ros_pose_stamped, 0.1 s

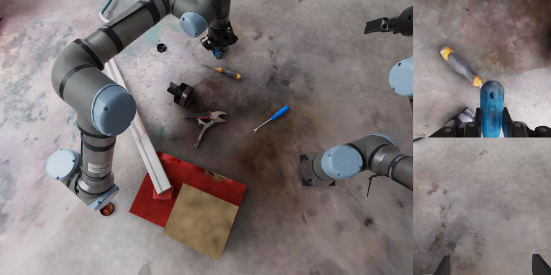R 372 -554 431, 48 2 -88, 0 -100 -2, 88. L 487 -60 182, 0 0 -100, -35 94 0, 25. Camera -143 -21 1060, 27 0 -96, -1 -100 -1
right_pose: {position: {x: 0.3723, y: -0.5542, z: 0.4314}, orientation: {x: -0.968, y: 0.001, z: -0.250, w: 0.010}}
right_gripper: {position: 0.0876}
left_pose: {position: {x: 0.4872, y: -0.0604, z: 0.1820}, orientation: {x: -0.176, y: 0.984, z: 0.002, w: 0.000}}
left_gripper: {position: 0.0253}

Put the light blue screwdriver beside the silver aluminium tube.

left_pose: {position: {x: 0.4919, y: 0.0260, z: 0.1014}, orientation: {x: -0.074, y: 0.997, z: 0.002, w: 0.000}}
left_gripper: {position: 0.0000}
